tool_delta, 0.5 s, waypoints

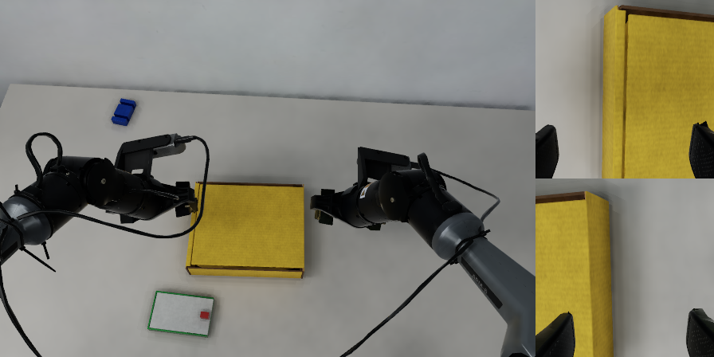R 118 705 294, -26 93 26, 96 28 -3, 59. L -159 695 301, 31 92 23, 95 -32 0, 71. Camera 821, 0 89 46, 100 0 0

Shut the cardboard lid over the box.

R506507478498501500501 L503501492500501503499
